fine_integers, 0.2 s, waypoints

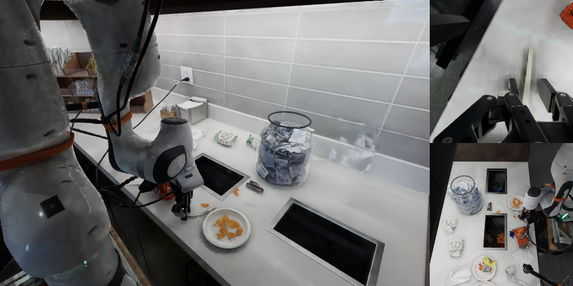R 291 87 12, 1 0 -100, 84 54 1, 32. Camera 16 -346 574, 60 62 -50, 72 -70 -1
29061,8734,1221,15067,27534,85,3167

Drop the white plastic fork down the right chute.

29165,8729,1284,15079,27560,112,0
